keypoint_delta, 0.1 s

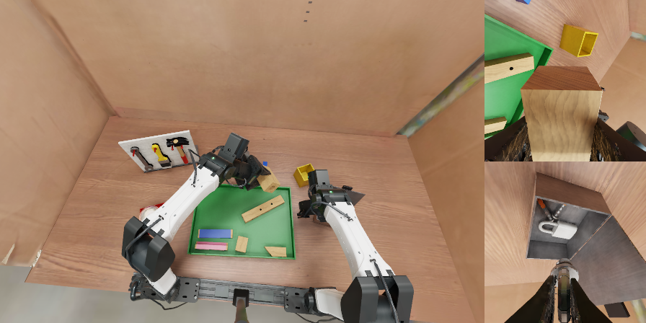R 338 749 216, 54 83 15, -9 -12 99, 10. L 82 662 302, 72 69 11, 59 -69 42, 48. Camera 881, 1 87 48, 100 -1 0

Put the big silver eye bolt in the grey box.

R521527522516485481522491462 L499502499474530482526470518
